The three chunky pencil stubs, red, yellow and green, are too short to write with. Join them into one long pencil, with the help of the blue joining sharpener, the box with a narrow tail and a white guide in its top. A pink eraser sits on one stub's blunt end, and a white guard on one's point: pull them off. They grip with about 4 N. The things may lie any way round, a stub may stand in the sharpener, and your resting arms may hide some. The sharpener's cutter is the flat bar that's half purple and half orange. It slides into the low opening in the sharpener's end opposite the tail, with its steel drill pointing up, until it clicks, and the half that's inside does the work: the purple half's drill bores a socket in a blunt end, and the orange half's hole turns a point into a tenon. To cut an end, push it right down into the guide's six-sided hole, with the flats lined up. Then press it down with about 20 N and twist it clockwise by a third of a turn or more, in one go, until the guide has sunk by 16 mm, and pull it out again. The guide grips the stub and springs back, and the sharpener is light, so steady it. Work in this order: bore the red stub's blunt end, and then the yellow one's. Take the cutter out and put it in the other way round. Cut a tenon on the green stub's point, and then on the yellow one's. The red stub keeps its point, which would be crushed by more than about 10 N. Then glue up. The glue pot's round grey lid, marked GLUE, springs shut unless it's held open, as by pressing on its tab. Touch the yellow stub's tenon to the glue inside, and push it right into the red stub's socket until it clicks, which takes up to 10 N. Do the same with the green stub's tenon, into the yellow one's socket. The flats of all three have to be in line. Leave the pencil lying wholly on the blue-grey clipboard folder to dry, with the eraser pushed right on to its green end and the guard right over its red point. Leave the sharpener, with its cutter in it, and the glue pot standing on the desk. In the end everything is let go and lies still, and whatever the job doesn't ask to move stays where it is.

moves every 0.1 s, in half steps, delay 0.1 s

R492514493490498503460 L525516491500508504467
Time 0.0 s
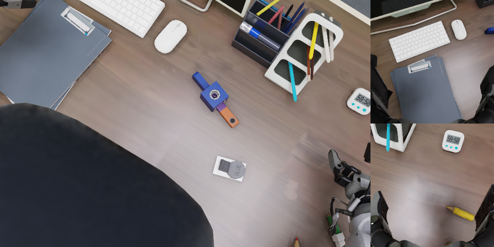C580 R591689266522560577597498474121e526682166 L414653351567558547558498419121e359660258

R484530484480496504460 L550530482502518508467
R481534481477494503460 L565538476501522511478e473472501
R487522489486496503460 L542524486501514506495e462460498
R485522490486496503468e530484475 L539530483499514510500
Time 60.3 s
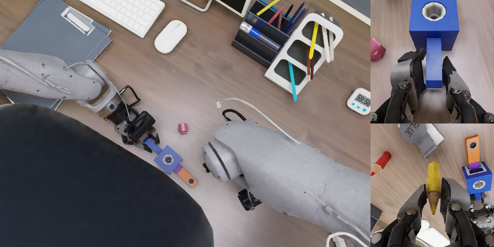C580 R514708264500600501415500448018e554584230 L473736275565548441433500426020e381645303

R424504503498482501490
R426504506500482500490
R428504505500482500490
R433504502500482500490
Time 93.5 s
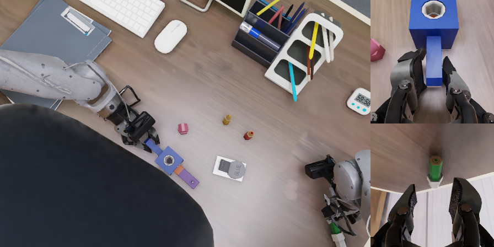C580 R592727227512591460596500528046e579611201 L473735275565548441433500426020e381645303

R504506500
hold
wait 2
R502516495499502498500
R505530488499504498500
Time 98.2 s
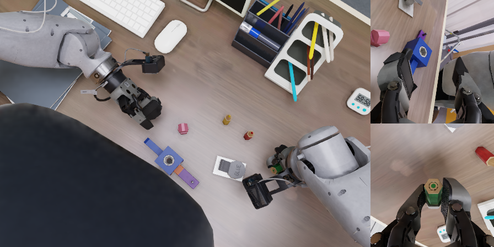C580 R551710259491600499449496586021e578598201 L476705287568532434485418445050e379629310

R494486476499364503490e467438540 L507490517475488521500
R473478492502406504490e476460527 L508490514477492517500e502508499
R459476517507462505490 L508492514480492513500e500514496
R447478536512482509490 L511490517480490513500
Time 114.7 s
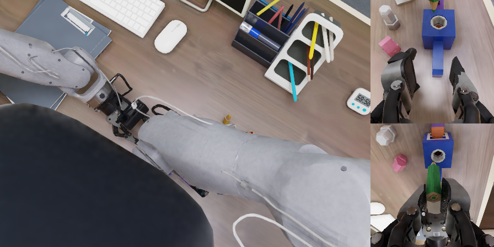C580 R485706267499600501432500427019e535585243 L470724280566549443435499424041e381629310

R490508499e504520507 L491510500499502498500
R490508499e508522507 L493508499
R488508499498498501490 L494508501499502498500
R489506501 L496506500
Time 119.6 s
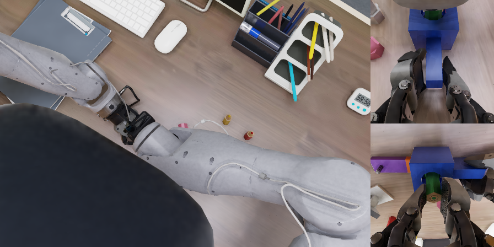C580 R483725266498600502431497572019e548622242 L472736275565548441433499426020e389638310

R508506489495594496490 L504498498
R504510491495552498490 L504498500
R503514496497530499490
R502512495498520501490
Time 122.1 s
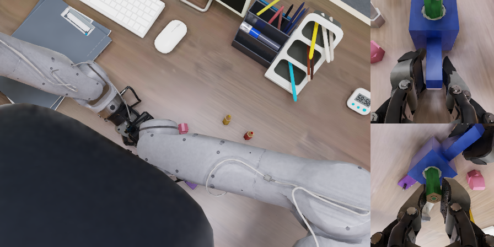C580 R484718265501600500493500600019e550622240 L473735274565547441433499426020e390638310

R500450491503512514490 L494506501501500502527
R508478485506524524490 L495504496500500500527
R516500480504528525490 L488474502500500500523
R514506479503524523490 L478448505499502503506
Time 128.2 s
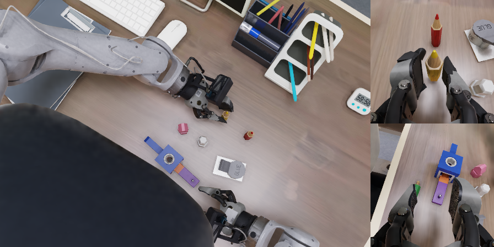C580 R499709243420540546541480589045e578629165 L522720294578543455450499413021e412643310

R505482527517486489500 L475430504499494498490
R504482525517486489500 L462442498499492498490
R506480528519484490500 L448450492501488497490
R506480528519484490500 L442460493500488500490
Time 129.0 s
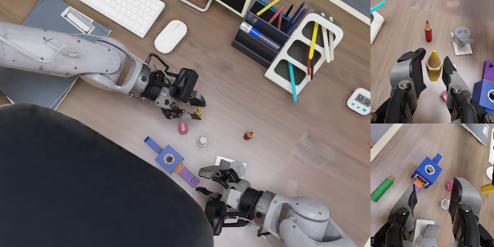C580 R501702253418542538515453587045e580629171 L503702292584542467463500407021e382632309

R506478528518484488500 L431480483500486500490e422480465
R506480528517484489500 L433480486499486498490
R507476535522482486500 L463488490460472510490
R508474539525478484500 L489496497421460522490
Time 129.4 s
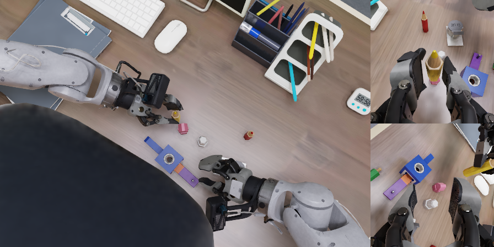C580 R502699258417545533501442581045e580628175 L490699289587542475475494403021e369628304

R508470544527478483500 L501498497407456525490
R509470543527478483500 L502498504409456525490
R509470541527476483500 L499500503409456525490
R508470544529476482500 L500500504410454526490e490518485
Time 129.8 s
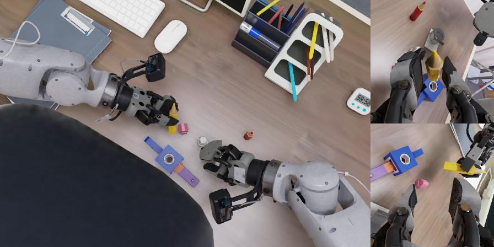C580 R504694265418549528481429568045e581626182 L489698288587542475510434426021e367628303

R508470544529478482500e499496532 L500500504408454527490e489520483
R507468542527478483500e498496530 L502496499406454524490
R505470543525478484500 L502498499409456525490
R505470543527476483500 L500500500409456525490
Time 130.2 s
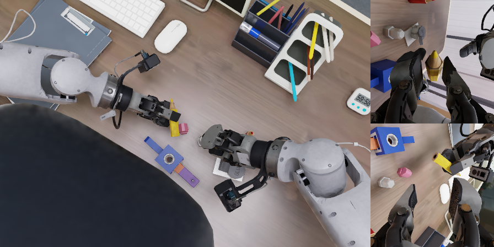C580 R506689273420554525462421549045e581624188 L489698288587542476541409492021e366631300

R503474544527476483500 L503498501409456525490
R499478544527478483500 L502498499410458524490
R497486529518486490500 L503498501447474515490e493514488
R487496518509492495500 L501500502468484508490e493514488
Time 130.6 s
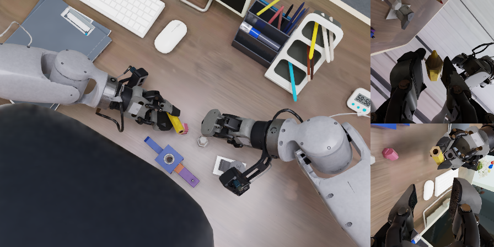C580 R506684281422559522447420527045e580622196 L489698288587542476548433557021e365632299

R483508514505496497500 L503498501470484507490
R480510513505496497500 L500500500473486508490
R484510509504496498500 L503498501478490505490
R486508508504496498500 L503498501482492505490
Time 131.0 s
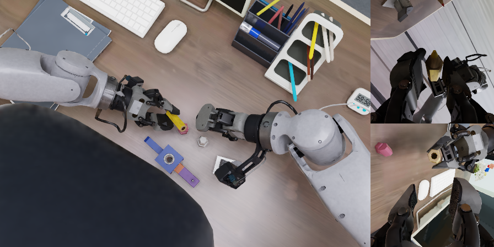C580 R503685284423560522444420522045e579622200 L489698288588542476545449574021e364634298

R489508506 L501502502487492505490
R491506505502498499500 L501500502488492504490
R491506505 L500500500486494503490
R491506505502498499500 L501498502486494503490
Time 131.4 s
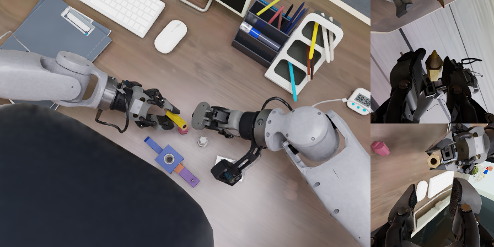C580 R501686285423560522443420520045e579623202 L489698288588542476542459581021e364634298

R491508505503498496500 L500500504488494504490
R495506503 L501502502455478513490
L500500500419460523490
L500500500447474515490
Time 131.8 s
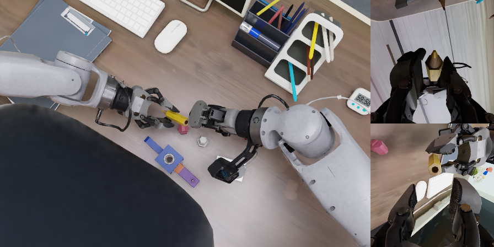C580 R500687286424561522442421518045e578623203 L489698288588542476533485593021e364634298

L502498499488494502490
hold
hold
hold
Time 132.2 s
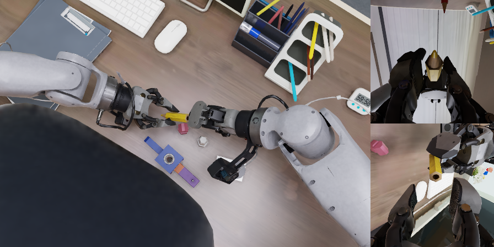C580 R500687286424561522441421518045e578623204 L489697288588542476526500596021e364634297

hold
R485508501498498496494
R468516504495494491494
R457524505496494493500
R459526509
R477520503500500500460
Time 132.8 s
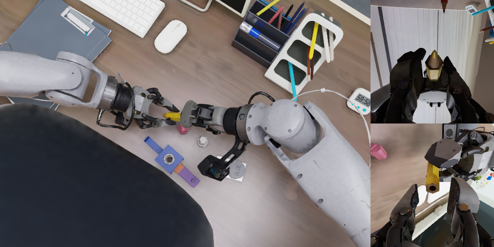C580 R494691287426565519438424518040e576623208 L490697288588542476526499596021e364634297

R491510500498500501460
R500502500500500500473
R500500500500500500482
R499500498500500500482
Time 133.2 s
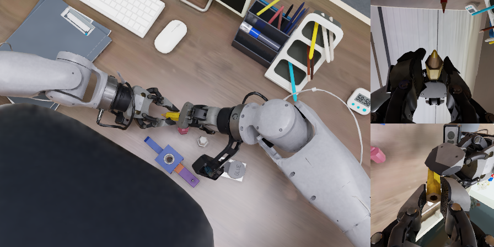C580 R492693287427565519437424518019e575625210 L490697288588542476526499597021e364634297

R497500499501500502482
R500498500
R502496499
R502496499 L500500500500500500526
L500500500500500500526
L498500501500500500522
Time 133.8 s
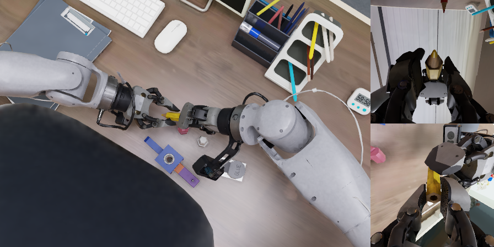C580 R492692287426565519438424518019e575625210 L490697288588542476526499596032e364634297

L498500501500500500505
hold
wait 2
R512488493501496497490 L472496506
R526478488502492495490 L442492515
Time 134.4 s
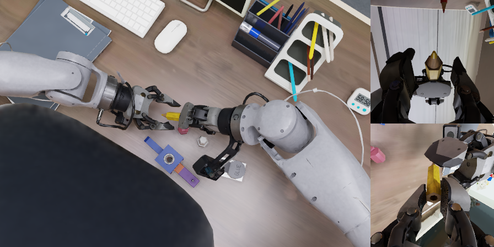C580 R493692287426565518438424518019e576624209 L489697288588541476526499596045e363634297

R527478492502494495490 L443494517
R514490488504486486490 L473498508538518491500
R500500479506476478490 L495498498577538479500
R490506478507472476490 L501500497591546475500
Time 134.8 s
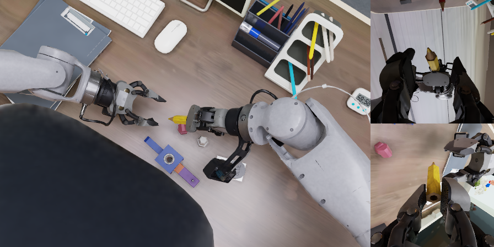C580 R496689284429570514431428510019e576620209 L481696291588542476535479592045e359628295

R486510478507472476490 L500500500593546475500
R483512477507472476490 L501500502593544475500
R481512478507470476490 L500502500591544475500e497508495
R483512477506470474490 L501500497590544474500e496510493
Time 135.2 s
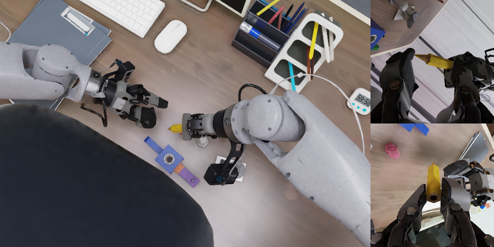C580 R494690280440580505420441492019e574615214 L480697291587542476548423541045e359628295

R484512479506470474490 L502498499590544474500
R481512478507470476490e480482534 L500502500591544475500
R483514477509470475490e477484533 L501500502592544473500
R481512478508470477490 L500500500590544474500
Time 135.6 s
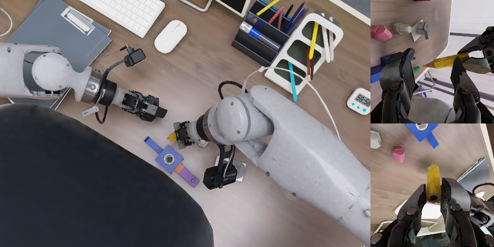C580 R491693276455590499414457472019e570610221 L480697291588542476533412467045e358629295

R481510478507470476490 L500500500591544475500
R484514479507472476490 L503498501593544475500
R483514477507470476490 L502498499592544473500e495510491
R485516476506470474490 L501498497590546474500e494512489
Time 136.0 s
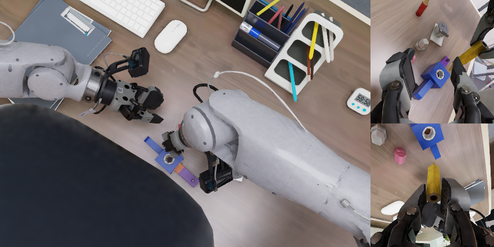C580 R488695272471596497416473452019e564606228 L480697292587542476499453412045e359629295

R483516477508470473490 L503498496590544474500
R484520479507470476490 L492522486550538484500
R484524479505472477490e436454542 L480548472512532498500
R491518487505482484490e448456530 L482544484502518504500
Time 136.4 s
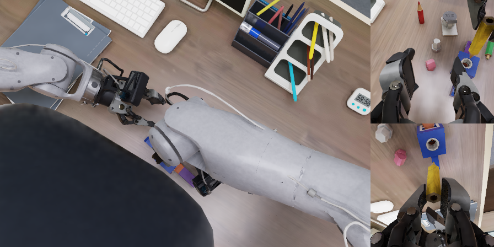C580 R485698268488599498424490435019e556601236 L479700289585543470466500406045e359631294

R497534490506484485490 L484542484501518502500
R497558490506484485490 L479552475501526502500
R495550487501488488490e450494529 L484546484501518502500
R495522491500494496490e461480517 L486540487501516502500
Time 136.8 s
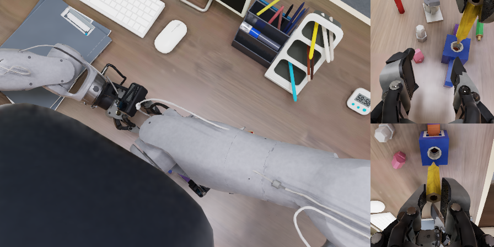C580 R483705266498600500432499427019e547598241 L475710285579545458452500412045e362636295

R504504503 L483540482501520502500
R505502502 L483542482501518502500
L493524490501510502500
Re484484504 L493520492501510502500
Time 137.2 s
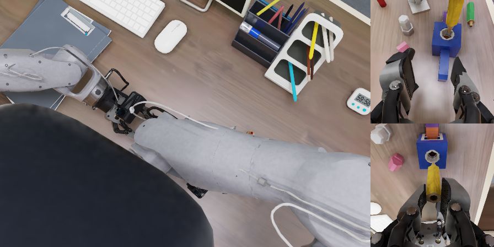C580 R483707266499600501433500426019e543595243 L472717282573546449442501418045e365640295

Re481480503 L493520490500510500500
R504500503 L493522490500510500500
L494518489499508503500
L496512493500506500500
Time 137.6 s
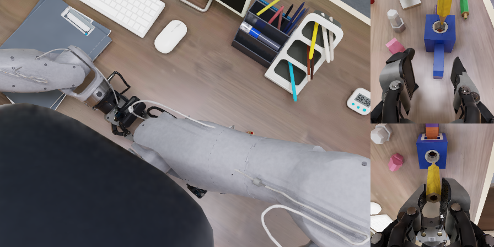C580 R483707266499600501433500426019e541593243 L470721280569547445437501422045e367642296

L497510495500506500500
L497510495
L500508496500504500500
Re489490501 L497510495500506500500
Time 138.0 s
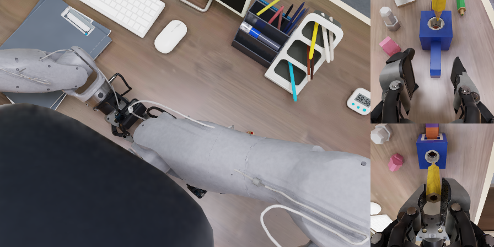C580 R483707266499600501433500426019e541593243 L469723280567547442434500424045e369643296

Re489490501 L497510495
L498504496
Le505494509
Le505492509
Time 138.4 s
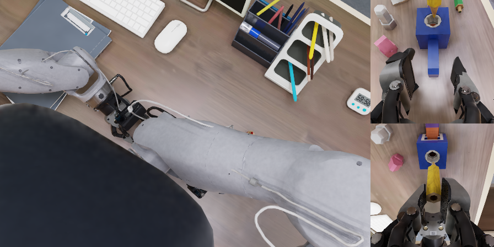C580 R483707266499600501433500426019e539591243 L469725279565547441433500426045e370644296

hold
hold
hold
hold
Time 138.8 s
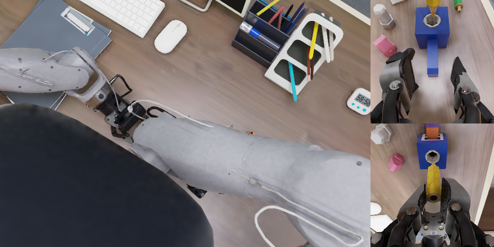C580 R483707266499600501433500426019e539591244 L469725279565548441433500426045e370643297

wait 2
R502506499
R504512498497498499490
R504516498
R504516500500498500490
R502520499 L507516496
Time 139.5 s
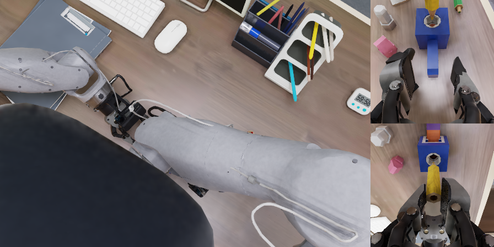C580 R484709266500600500434500425019e539592244 L469725279565547441433500426045e370643297

R501526497 L512530493499498503500
R498530496 L514538488
R498528496 L511536487
R499518498e488504507 L507526492
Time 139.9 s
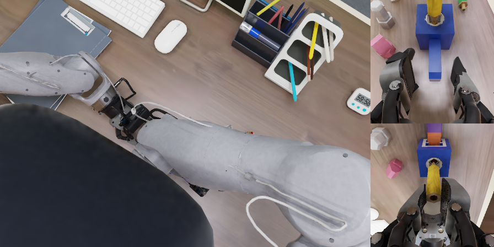C580 R484713266499600501434500425019e538595245 L471730278566548441434500425045e373646297

R499512498e488500504 L507520492e515506506
R502508499 L507520492e515506506
R502508499 L507518492
R500508500 L504514495
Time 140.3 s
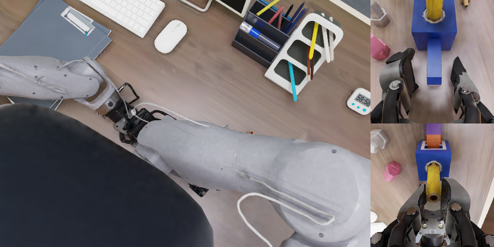C580 R484716266499600501434500425019e537596246 L473734276565548441434499425045e376648298

R499508498 L503512496
R497508499 L501508497500500500460
R497510499 L500506496500500500460
R498512501 L497504499500500500467
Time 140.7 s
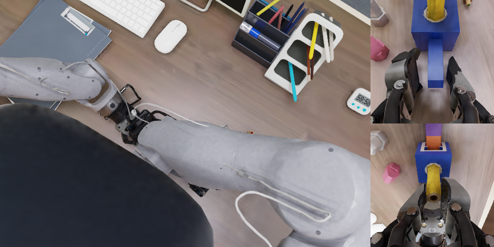C580 R484717266499600500434500425019e536597246 L474735276566547441434500425026e377649297

R498512501 L497504499500500500481
R497508499 L497504499500500500481
R497504499 L497504499501500502481
L497504499
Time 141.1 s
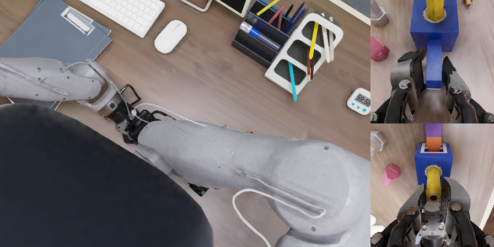C580 R484719266500600500434500425019e536598247 L474735276566547441434500425020e377649297

L497504499
L497504499
L497504499
L497504499
L497504499
R497502499500542500490 L497504499
R497506499500584500490 L497504499
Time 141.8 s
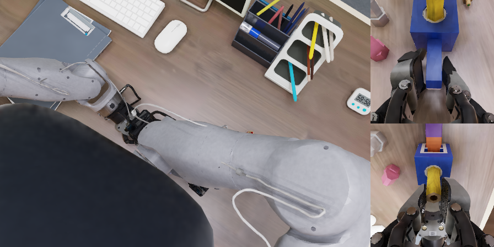C580 R484719266500600501430501429019e537600247 L474735276566547442434500425020e377649297

R497510499499598503490 L497504499
R497512499499598503490 L497504499
R497514499499600503490 L497504499
R497514499499602503490e511530494 L497504499
